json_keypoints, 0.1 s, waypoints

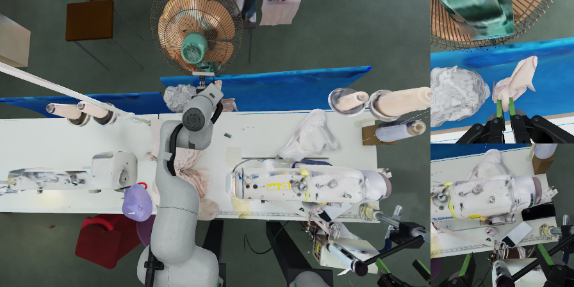R 347 -313 395, 49 0 -87, -1 -100 0, 88. L 900 220 116, 51 -1 -86, 0 -100 2, 10. Camera 625 113 912, 6 9 -99, 0 -100 -9
{"right": {"points": [288.7, -312.8, 499.4, 347.5, -259.2, 394.8, 346.7, -366.7, 394.5]}, "left": {"points": [838.9, 221.8, 219.5, 900.4, 205.4, 116.6, 900.3, 235.4, 116.1]}}

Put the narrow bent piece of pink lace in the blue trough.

{"left": {"points": [834.5, 224.6, 194.1, 900.9, 211.1, 94.5, 900.7, 231.1, 93.7]}}
